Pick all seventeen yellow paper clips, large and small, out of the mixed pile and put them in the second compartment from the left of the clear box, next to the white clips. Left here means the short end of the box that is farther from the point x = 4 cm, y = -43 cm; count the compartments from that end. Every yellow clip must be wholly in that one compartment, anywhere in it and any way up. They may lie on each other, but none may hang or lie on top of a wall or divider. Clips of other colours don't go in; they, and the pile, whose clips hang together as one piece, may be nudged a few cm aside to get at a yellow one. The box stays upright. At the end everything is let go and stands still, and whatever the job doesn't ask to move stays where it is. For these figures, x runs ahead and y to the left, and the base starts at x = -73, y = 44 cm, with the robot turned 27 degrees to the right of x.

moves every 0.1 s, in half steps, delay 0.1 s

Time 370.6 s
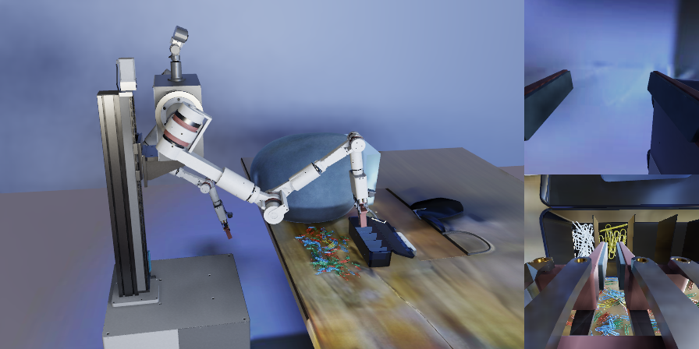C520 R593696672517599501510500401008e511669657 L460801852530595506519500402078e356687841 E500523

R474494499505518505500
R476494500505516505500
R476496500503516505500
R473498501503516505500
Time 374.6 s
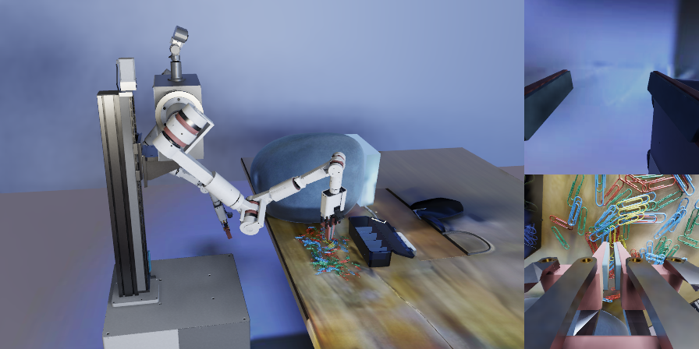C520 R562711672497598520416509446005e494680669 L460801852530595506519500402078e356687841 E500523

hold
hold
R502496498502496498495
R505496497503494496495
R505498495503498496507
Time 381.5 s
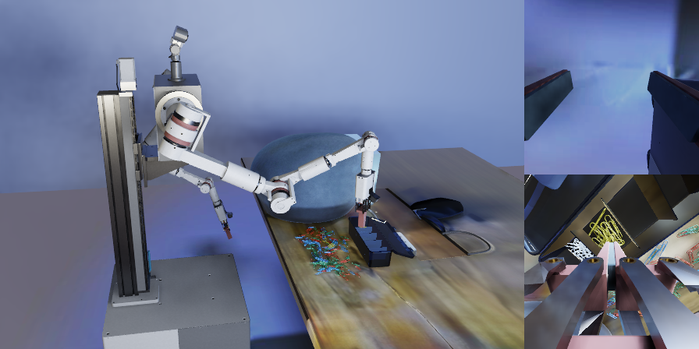C520 R591699672499600500444500417000e516659664 L460801852530595506519500402078e356687841 E500523

R502518500
R500518500
R500526500
R498520500
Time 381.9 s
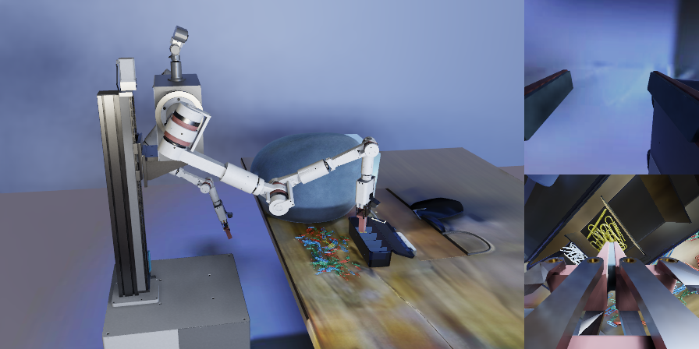C520 R592705671499600500444500417000e515661664 L460801852530595506519500402078e356687841 E500523

R498506500500500500514
R500500500500500500509
R496454499500500500507
R492408499
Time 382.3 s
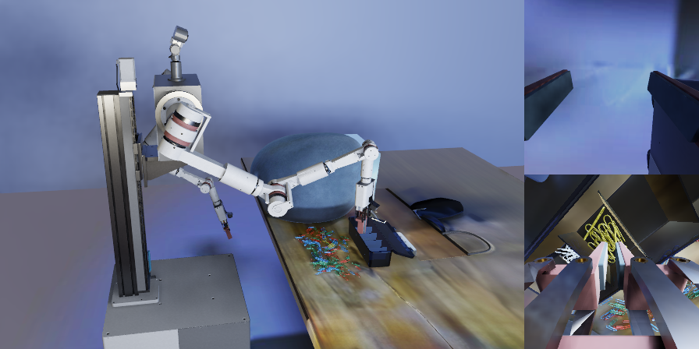C520 R592706671499600500444500417010e514662664 L460801852530595506519500402078e356687841 E500523

R489438496500500500516
R481484494502500500516
R475500493502500502511
R473500491
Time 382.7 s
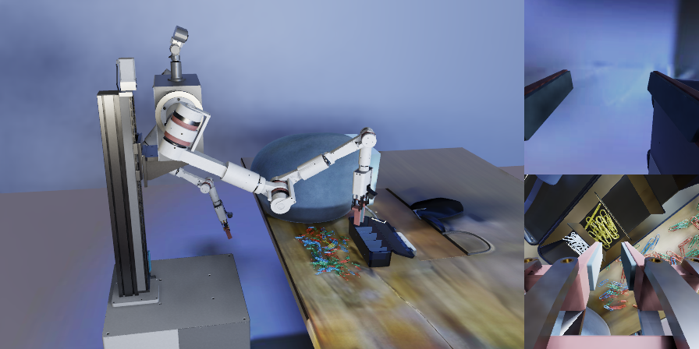C520 R588695671498600501444500417023e516660664 L460801852530595506519500402078e356687841 E500523

R475500491502500502500
R475500493
R473500493502502502500
R477500494
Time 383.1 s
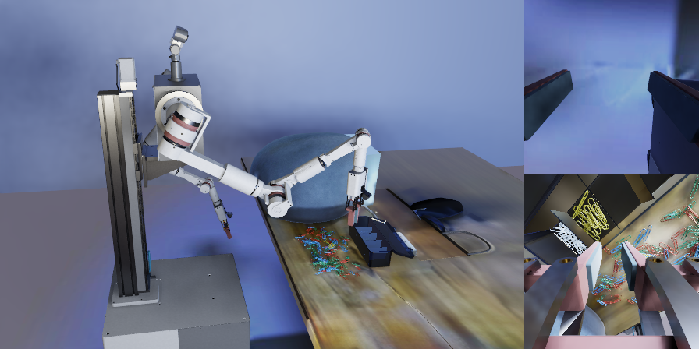C520 R582695669496600502444499417024e514663663 L460801852530595506519500402078e356687841 E500523

R479506494
R479514494502500502500
R479518494
R479516492502502502500
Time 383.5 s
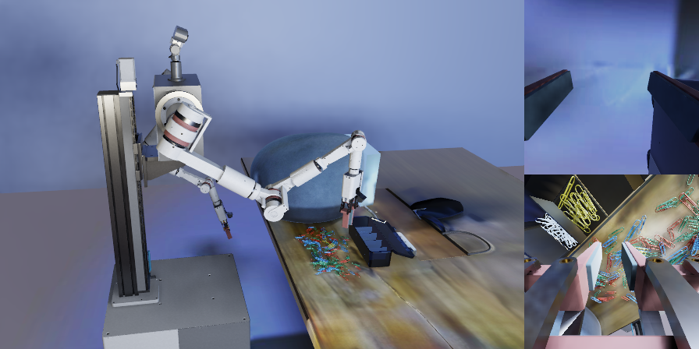C520 R577697668495600503444499417024e511667662 L460801852530595506519500402078e356687841 E500523

R479516492
R479516494504500503500
R477516494
R479516492502502502500
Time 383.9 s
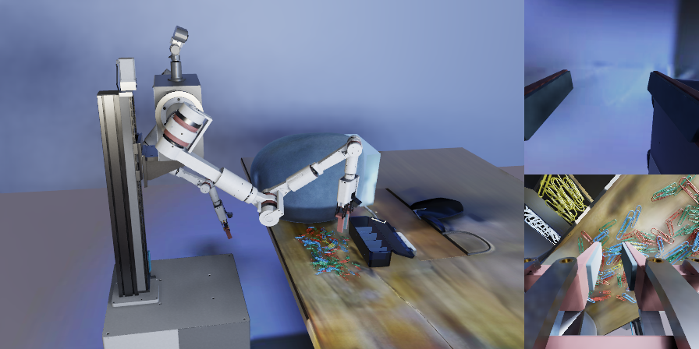C520 R572700666493600505443500418024e508670661 L460801852530595506519500402078e356687841 E500523

R481516494501502504500
R483514495503500505500
R487510495
R487510495
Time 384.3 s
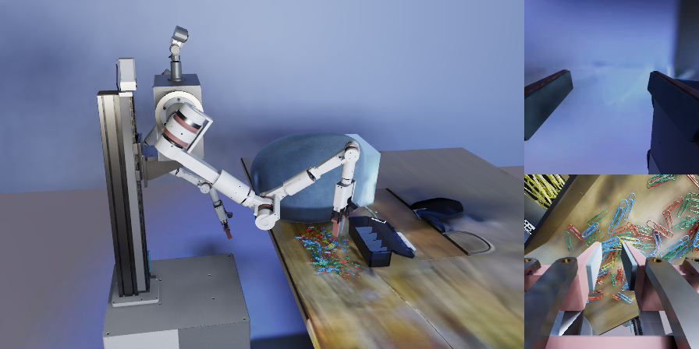C520 R568704665491599506443500418024e505673660 L460801852530595506519500402078e356687841 E500523

R488508498502502502500
R490508498
R491508496504500503500
R491506496
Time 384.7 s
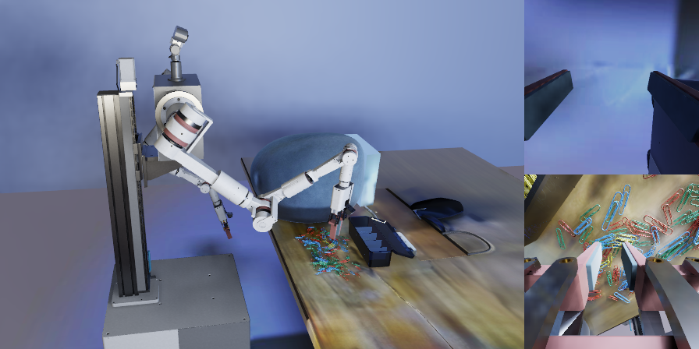C520 R566705664490599508442500418024e504675660 L460801852530595506519500402078e356687841 E500523

R492506497501502504500
R492506499
R494504499502500502500
R494504499
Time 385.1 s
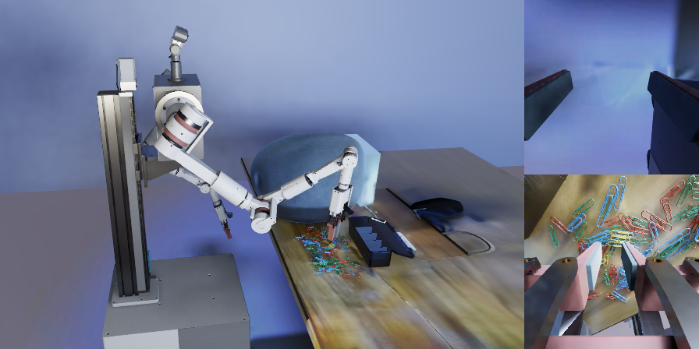C520 R564707664488599509442500419024e503675659 L460801852530595506519500402078e356687841 E500523

R494504497504502503500
R496506497
R496506499502502502500
R494504499
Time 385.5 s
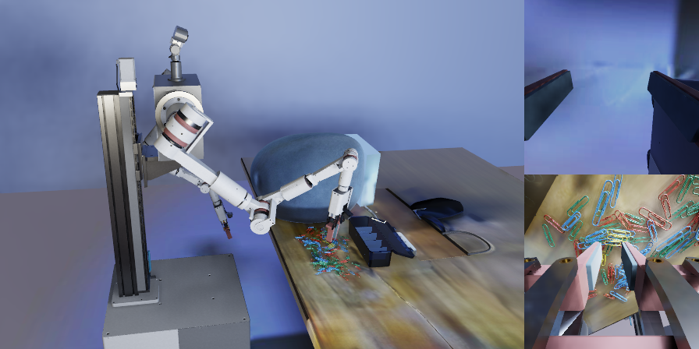C520 R563707663486599511441501419024e503676658 L460801852530595506519500402078e356687841 E500523

R496506499
R498508500502502500500
R498508502
R498506502
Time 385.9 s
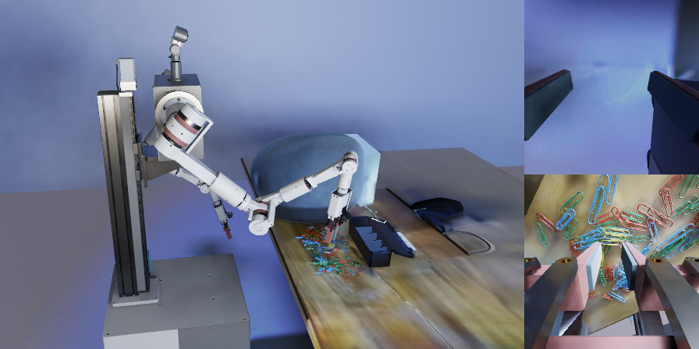C520 R562709663485598512440501420024e502676658 L460801852530595506519500402078e356687841 E500523

R498504502
R500502500
hold
hold
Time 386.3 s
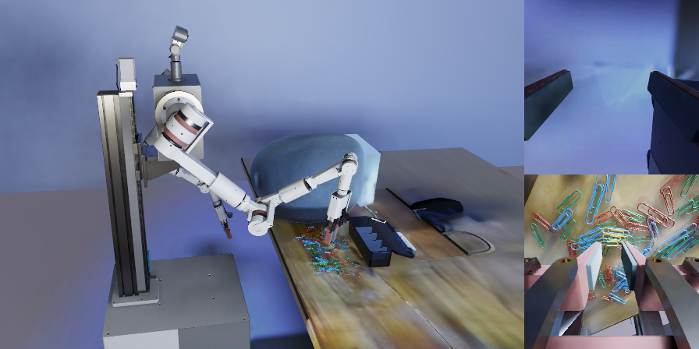C520 R562710663485598512440501420024e501677658 L460801852530595506519500402078e356687841 E500523

hold
R500504502500504498500
R500506502
R498508502500502498500
R500508502501502496500
R500508502503504496500
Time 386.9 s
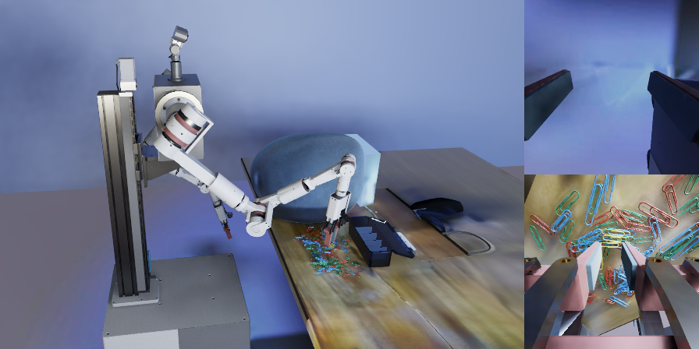C520 R562712663487598512438502421024e500678659 L460801852530595506519500402078e356687841 E500523

R498504500
hold
hold
hold
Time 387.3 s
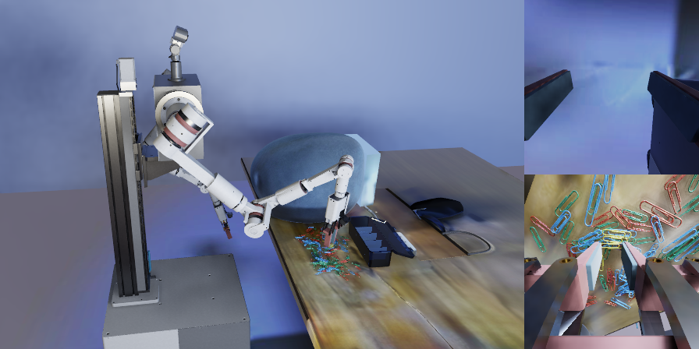C520 R562712664489598514437504422024e498679659 L460801852530595506519500402078e356687841 E500523

R500500502500500500494
R500498500500500500494
R500498500500500500488
R500500500500500500490
R500500500500500500491
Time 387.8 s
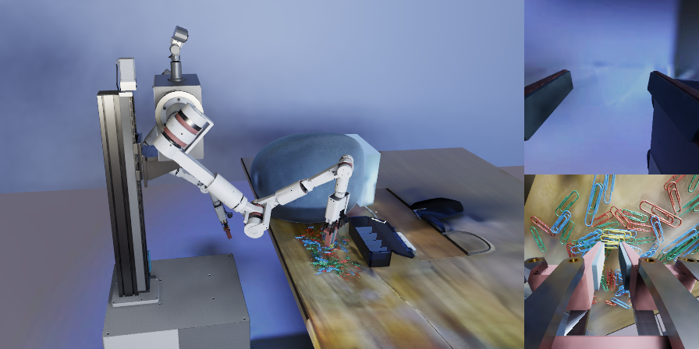C520 R562712664489598514437504422017e498679659 L460801852530595506519500402078e356687841 E500523

R500500500500500500494
R500500500500500500494
R500478500500500500504
R500458500
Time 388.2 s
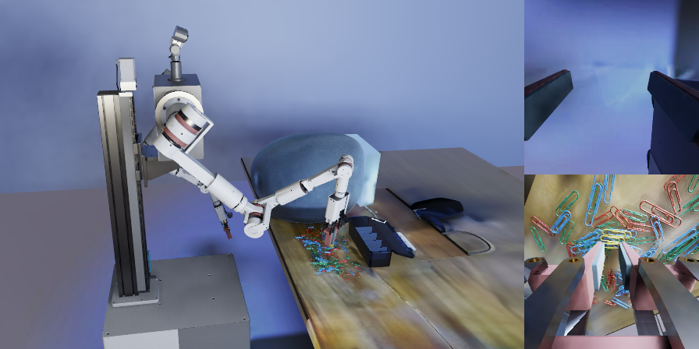C520 R562712664489598514437504422017e498679659 L460801852530595506519500402078e356687841 E500523

R504474501
R504494501
hold
hold
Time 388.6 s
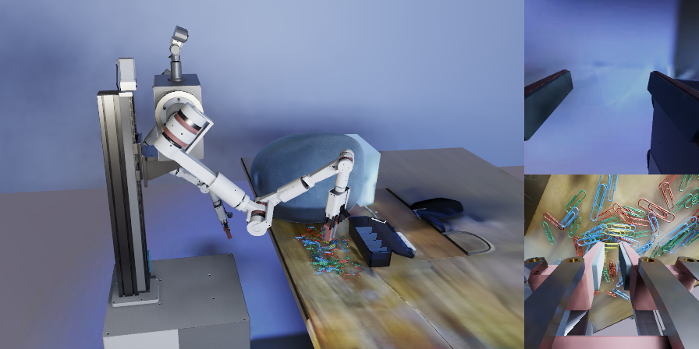C520 R562708664489598515437504422017e501677660 L460801852530595506519500402078e356687841 E500523

R527478507494510499509
R554458514491522496500
R564450518491524494500
R564452518491524494500
R565450520493526495500
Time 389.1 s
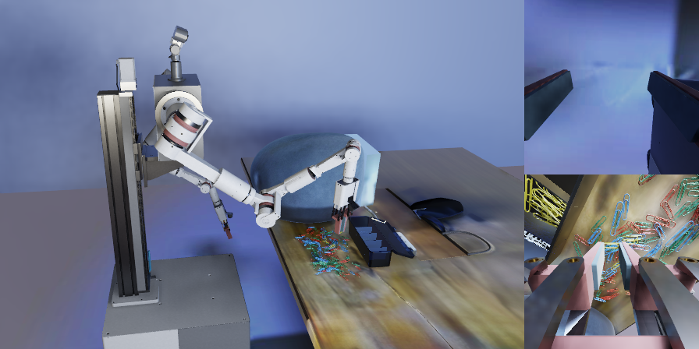C520 R572700666493599509425501434017e508670663 L460801852530595506518500402078e356687841 E500523

R564452520492526497500
R537472511494512497500
R509490506
hold
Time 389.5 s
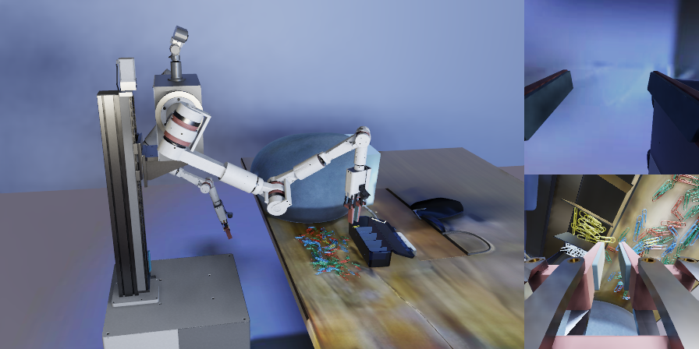C520 R583693669497600505417500445017e514661667 L460801852530595506518500402078e356687841 E500523

hold
hold
hold
hold
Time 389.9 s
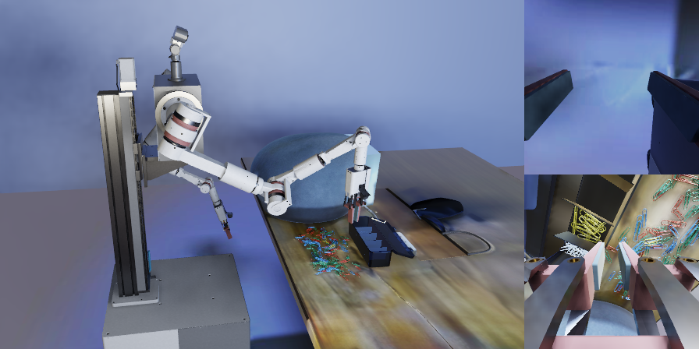C520 R583693669497600505417500445017e514661667 L460801852530595506519500402078e356687841 E500523

R491506496502498500514
R481514492502498502508
R479516492502498502500
R479516492502496500500
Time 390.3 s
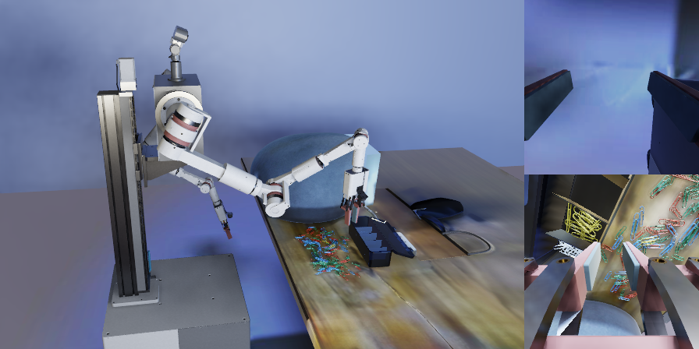C520 R581694669496600505417500444026e513663667 L460801852530595506519500402078e356687841 E500523

R479518492502496500500
R479518492502496502500
R479514492
R481514492502496500500
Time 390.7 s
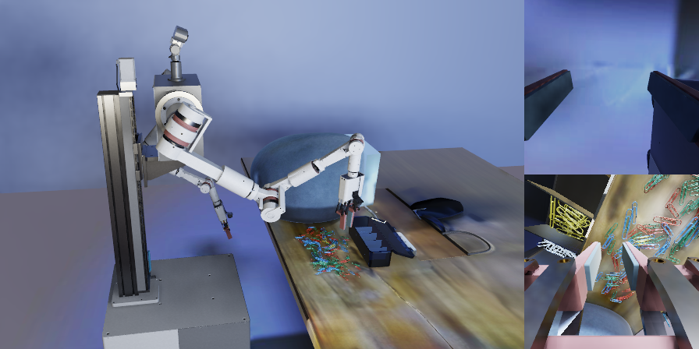C520 R576698667495600506419500441025e510667666 L460801852530595506519500402078e356687841 E500523

R481518492504494503500
R479518490502494502500
R481516492502496500500
R483516493502496500500
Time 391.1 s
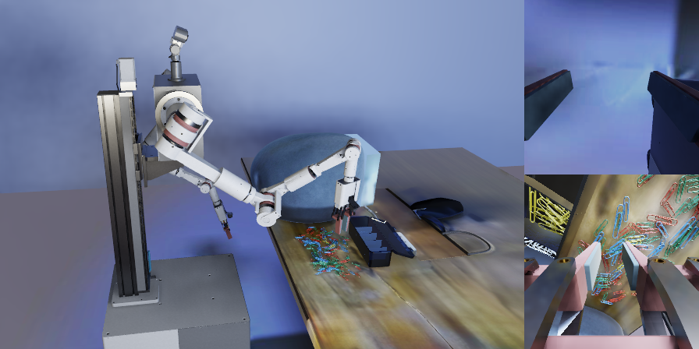C520 R572702665494599508422500438025e507671664 L460801852530595506519500402078e356687841 E500523

R489510496
R491508496502496502500
R489510496504494503500
R487510494504496503500
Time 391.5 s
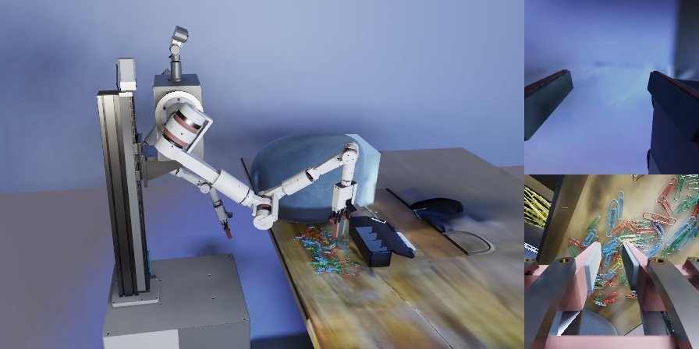C520 R569704665493599509424501435025e504673663 L460801852530595506519500402078e356687841 E500523

R487510494502496502500
R491508496502496500500
R494504499
R494504497502496502500
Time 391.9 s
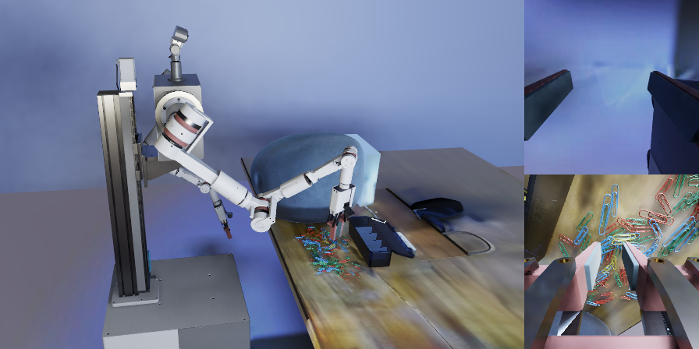C520 R567706664491599511426501433025e503675661 L460801852530595506519500402078e356687841 E500523

R494506497502494502500
R494506497502496500500
R492506497502496502500
R492504497502494502500
